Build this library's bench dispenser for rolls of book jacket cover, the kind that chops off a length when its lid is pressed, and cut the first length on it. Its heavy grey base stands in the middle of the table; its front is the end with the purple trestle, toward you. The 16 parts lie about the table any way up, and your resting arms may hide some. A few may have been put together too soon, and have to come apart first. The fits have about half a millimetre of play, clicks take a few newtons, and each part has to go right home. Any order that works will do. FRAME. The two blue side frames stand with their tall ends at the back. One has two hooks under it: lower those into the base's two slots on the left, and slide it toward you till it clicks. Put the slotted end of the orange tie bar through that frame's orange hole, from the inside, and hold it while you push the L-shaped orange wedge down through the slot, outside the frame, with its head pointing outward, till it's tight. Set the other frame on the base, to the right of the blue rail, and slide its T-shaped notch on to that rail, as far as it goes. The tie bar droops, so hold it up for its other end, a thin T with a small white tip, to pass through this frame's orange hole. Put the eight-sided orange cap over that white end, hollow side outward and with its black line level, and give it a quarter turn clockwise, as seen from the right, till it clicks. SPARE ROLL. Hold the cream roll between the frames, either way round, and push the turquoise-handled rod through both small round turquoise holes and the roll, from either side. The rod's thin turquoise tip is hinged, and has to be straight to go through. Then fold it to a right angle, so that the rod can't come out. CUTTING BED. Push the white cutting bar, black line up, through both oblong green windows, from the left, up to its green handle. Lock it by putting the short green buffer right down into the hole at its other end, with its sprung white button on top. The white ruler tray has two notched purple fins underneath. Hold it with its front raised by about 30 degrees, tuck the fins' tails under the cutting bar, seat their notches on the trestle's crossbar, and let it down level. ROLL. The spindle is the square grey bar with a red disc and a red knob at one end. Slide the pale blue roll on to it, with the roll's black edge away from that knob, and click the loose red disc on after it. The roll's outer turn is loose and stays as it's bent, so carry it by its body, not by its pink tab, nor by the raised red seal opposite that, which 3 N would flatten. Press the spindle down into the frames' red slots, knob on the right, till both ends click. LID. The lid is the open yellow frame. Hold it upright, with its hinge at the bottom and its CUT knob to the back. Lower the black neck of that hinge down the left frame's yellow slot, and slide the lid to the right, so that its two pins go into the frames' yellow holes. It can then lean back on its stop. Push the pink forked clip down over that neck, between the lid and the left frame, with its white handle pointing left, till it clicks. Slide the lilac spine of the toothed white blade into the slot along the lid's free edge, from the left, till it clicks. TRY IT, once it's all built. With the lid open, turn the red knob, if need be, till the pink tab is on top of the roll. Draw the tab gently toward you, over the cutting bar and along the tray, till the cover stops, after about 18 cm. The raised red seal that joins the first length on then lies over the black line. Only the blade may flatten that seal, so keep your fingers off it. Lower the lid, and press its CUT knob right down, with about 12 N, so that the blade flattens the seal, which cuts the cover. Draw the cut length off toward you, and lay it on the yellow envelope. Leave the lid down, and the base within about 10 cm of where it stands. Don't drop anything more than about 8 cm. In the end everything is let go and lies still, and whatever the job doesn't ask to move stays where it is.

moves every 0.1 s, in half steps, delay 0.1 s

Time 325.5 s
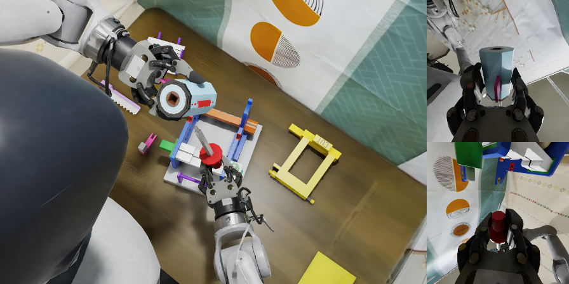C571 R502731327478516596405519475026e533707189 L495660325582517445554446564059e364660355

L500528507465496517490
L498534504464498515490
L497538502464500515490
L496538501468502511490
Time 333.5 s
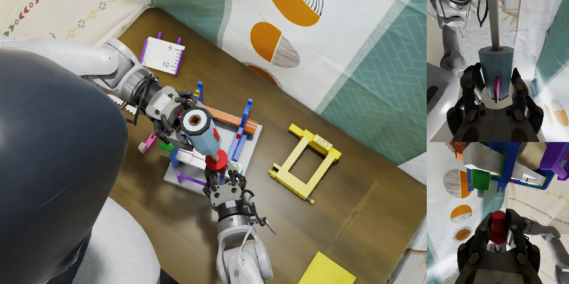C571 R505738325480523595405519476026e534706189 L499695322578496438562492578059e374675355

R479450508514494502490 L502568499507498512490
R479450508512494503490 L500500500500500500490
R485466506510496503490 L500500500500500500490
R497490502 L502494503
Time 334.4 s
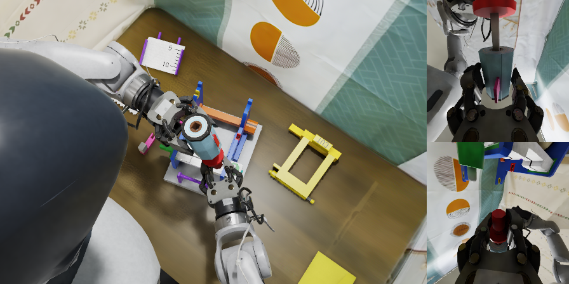C571 R503731327478516596405519475026e534706189 L499699322578500437563491577059e374675355

L502492499
L500494500
L500496500
hold
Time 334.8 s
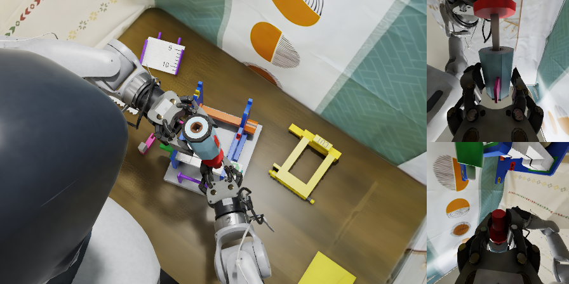C571 R502730327477516596405519475026e533706189 L499699321577503436564491577059e374674355

L501496502
L501496502
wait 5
L501502502
L503506500
L503508500
L502512499
L502510499
L502508499
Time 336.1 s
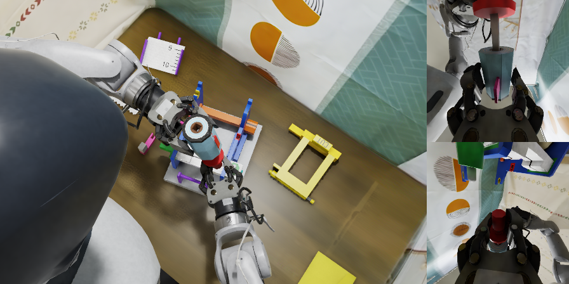C571 R503731327478516596405519475026e533706189 L499699321577502436564491577059e375675355

L500508500
L500508500
L502508499
L502508499
L500508500
L500508500
L500508500
L500508500
L500508500
L500508500
L500508500
L500506497502502503490
L499504496
L499504498
L497504500
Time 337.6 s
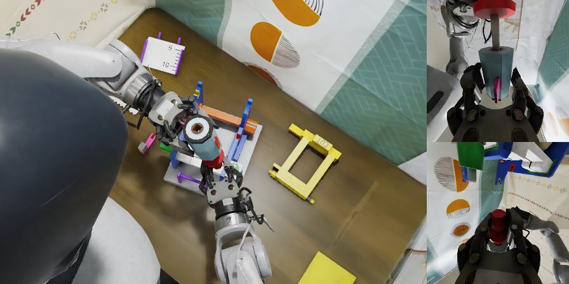C571 R502731327478517596405519475026e533706189 L500699321577503436564490576059e375674356

L498506501
L500506503
L501506502
L504506502
L503506500
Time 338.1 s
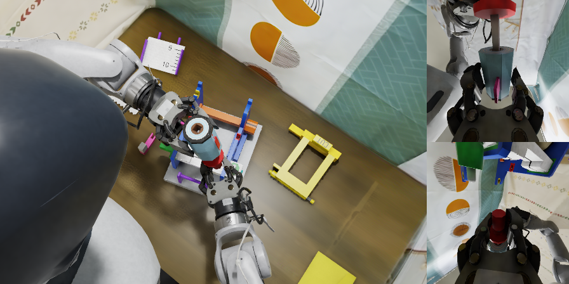C571 R503731327478516596405519475026e533706189 L500699321576503435564491576059e375675356

L502506499
L502506499
L500506497
L500508500
L498508501
L498508501
L500508500
L500506500
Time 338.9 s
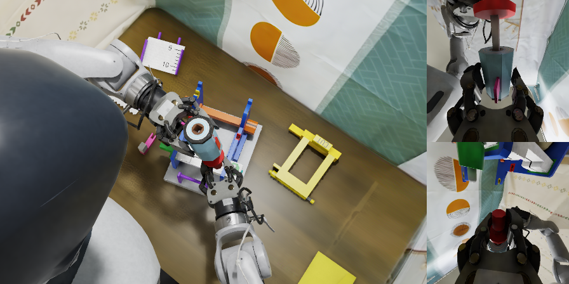C571 R503731327478516596405519475026e533706189 L500699321576503435564490576059e375675356

L500506500
L500508500
L500508500
L500506500
L498506501
L498508501
L500508500
L500506500
L500506500
L500508500
L500504500501496502490
L500502500
L499500498504496502490
L499498498
hold
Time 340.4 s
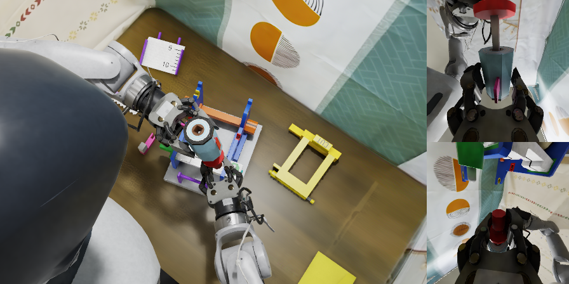C571 R502730327477516596405519474027e533706189 L500699320578504437563490577059e374674355

hold
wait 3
L500504503500498500490
L501506502
L501508502501498502490
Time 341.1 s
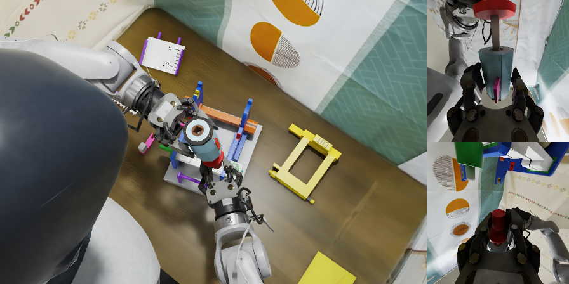C571 R502730327477516596405519474026e533706189 L500699320578505438562490578059e374674355

L500510500
L500508500
L501508502
L501508502
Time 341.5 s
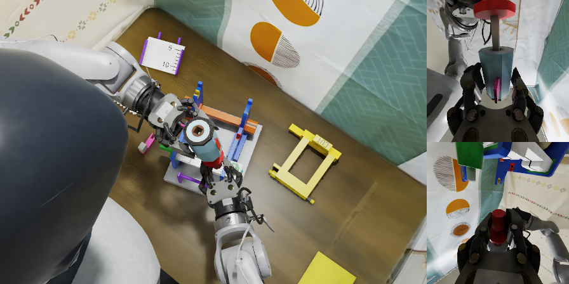C571 R502731327478516596405519475027e533706189 L500699320578505438562490578059e374674355

L500508500
L500508500
L501508502
L501508502
L501508502
L500506503
L500506503
L500508500
L500508500
L500506503
L497506500500496503490
L496506498
L496506498
L498506501
L500506503
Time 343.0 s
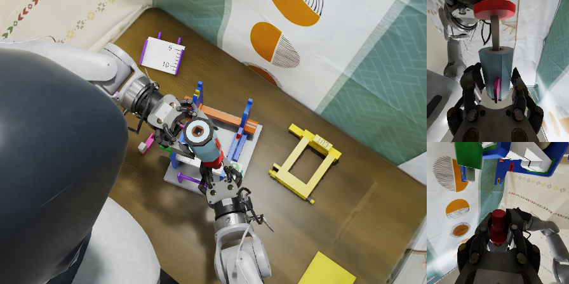C571 R502731326477516596405519474027e533706189 L500699320579506439561490579059e373674355

L500506503
L501506502
L504506502
L503506500
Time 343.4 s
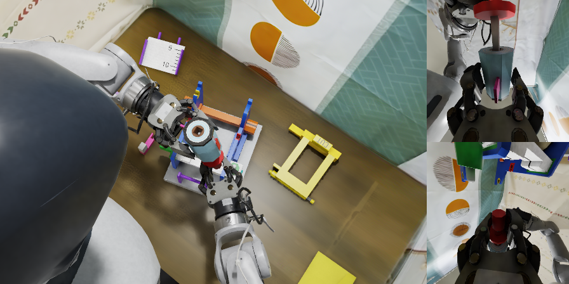C571 R502731327478516596405519475027e533706189 L500700320579505439561490579059e373674355

L502506499
L500504497
L498504497
L499504498
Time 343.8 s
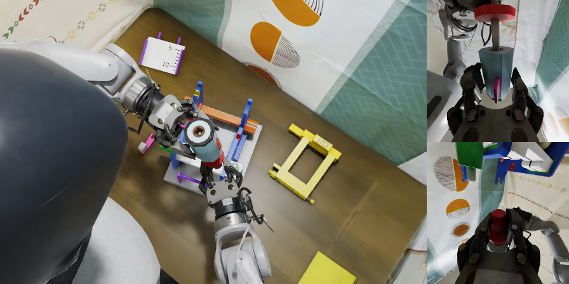C571 R502731327477516596405519475027e533706189 L500700320579506440561490579059e374674355

L498504501
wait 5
L502512499
L504522499501498502490
L504526499
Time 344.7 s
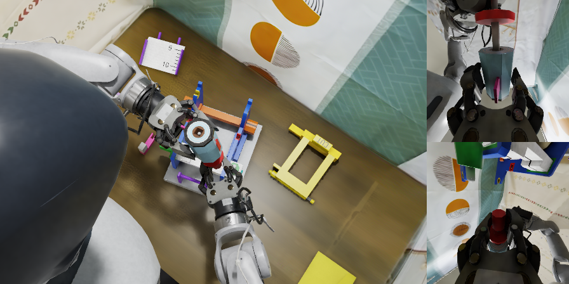C571 R502731327477516596405519474027e533706189 L500702320580506440560490579059e374675355

L504524499
L502516499
L502514499
L503514498503500500490
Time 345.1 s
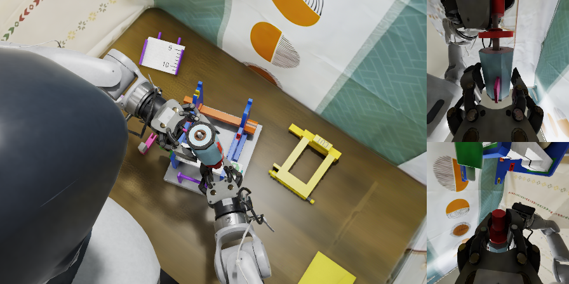C571 R502731327477516596405519474026e533706189 L501706320580506440560490579059e375676355

L503516498
L502510499
L503510500
L503514500
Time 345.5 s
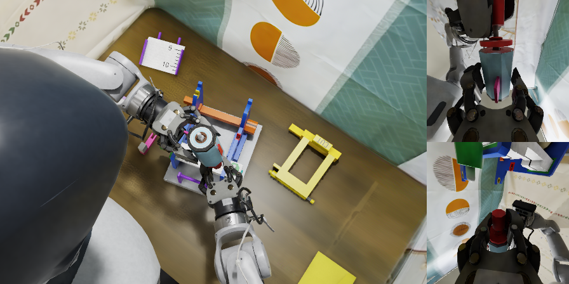C571 R502730327477516596405519474026e533706189 L501708320580507440560490579059e376677355

L503512500
L502504499
hold
hold
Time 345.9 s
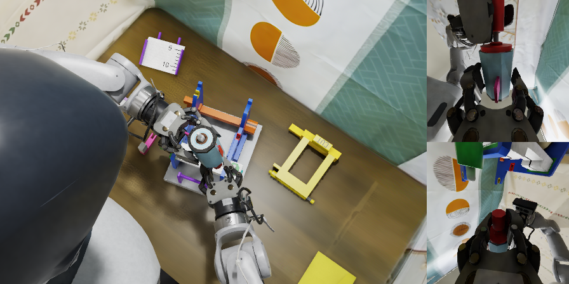C571 R502731327477516596405519475026e533706189 L501709320580507440560490579059e376678355

hold
L500502500500498500518
L500502500500498500518
L502500499500500500515
R504502502 L498496494
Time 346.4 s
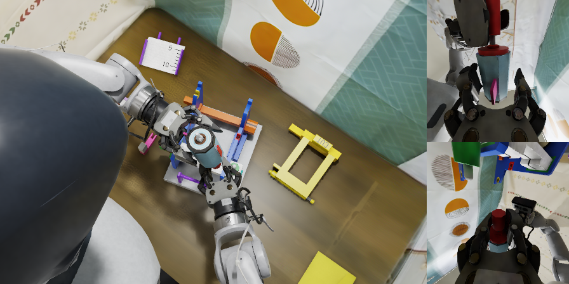C571 R502730326477516596405519474026e533706189 L502710321581508441559489580075e376678354

R504504502 L499496496
R504504502 L499498496
hold
L492498503
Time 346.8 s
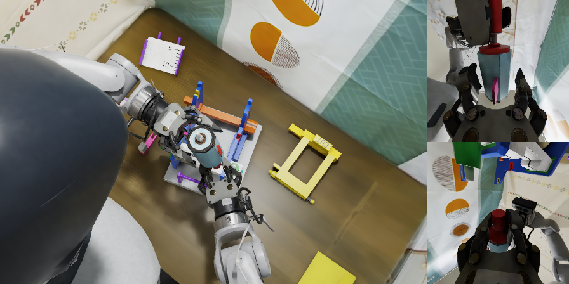C571 R502730327477516596405519474026e533707189 L501710320580507441560489580076e375678354

L486498508
L467498525
L451496537
L459522539504494509492
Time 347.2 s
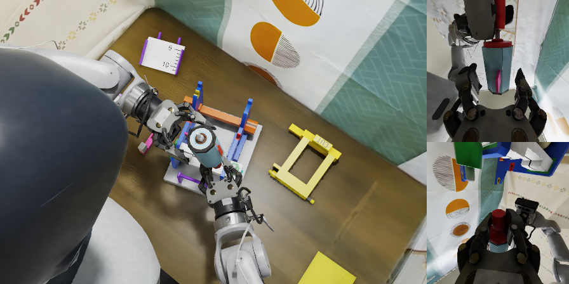C571 R502731327477516596405519474026e533707189 L495709324580507440560490579076e372676354

L476546528508492517492
L477556520508492521495
L474560525510490523500
L475554524510492520500
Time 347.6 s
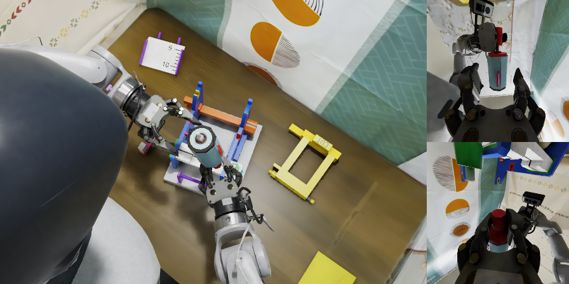C571 R502731327477516596405519474026e533707189 L489720330581523446556493582069e367673353

L471554522510492520500
L467556523511492522500
L468554521511494522500
L466550521510494520500
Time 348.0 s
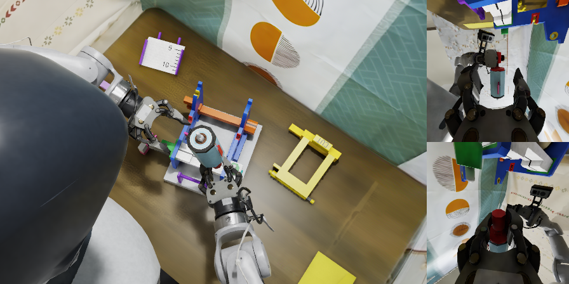C571 R502731327477516596405519474026e533707189 L483732334579539452553495584069e363671352

L460550523511492522500
L460550523511492522500
L460544520510494520500
L454546522510494523500
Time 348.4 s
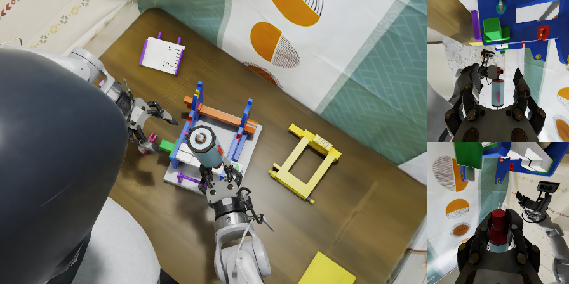C571 R502731327477516596405519474026e533707189 L475743338573555460550496586069e360669351

L454544522508494521500
L453540521510496520500
L447542523511496522500
L448540524510494523500
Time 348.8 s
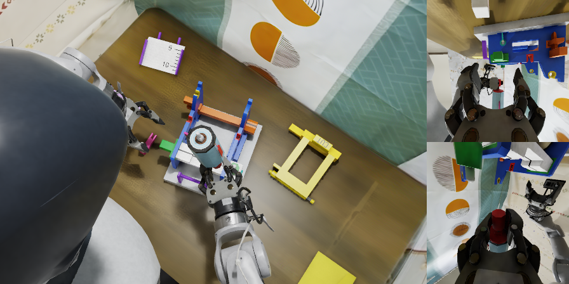C571 R502731327477516596405519474026e533707189 L464752343565569467548498588069e357667349

L447536523510494523500
L446534521510496523500
L443534521510496523500
L442530519508496521500
